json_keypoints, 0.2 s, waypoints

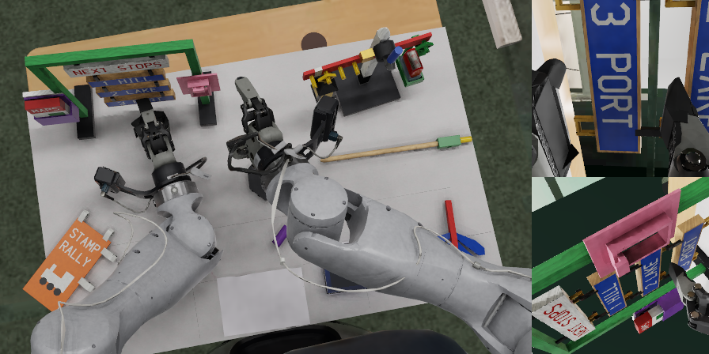R 511 19 184, 84 30 -45, -50 12 -86, 115. L 565 178 74, 98 19 -8, 9 -3 100, 48. Camera 225 27 1186, 17 -3 -99, -17 -98 0
{"right": {"points": [410.3, -16.9, 237.9, 545.0, 11.1, 241.3, 477.2, 26.9, 125.8]}, "left": {"points": [447.6, 154.8, 83.5, 567.8, 177.1, 107.7, 561.9, 179.2, 40.3]}}

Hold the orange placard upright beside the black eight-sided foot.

{"right": {"points": [410.4, -16.8, 238.0, 545.1, 11.2, 241.4, 477.3, 27.1, 126.0]}, "left": {"points": [435.7, 154.5, 83.6, 556.1, 176.4, 108.5, 549.9, 178.9, 39.1]}}
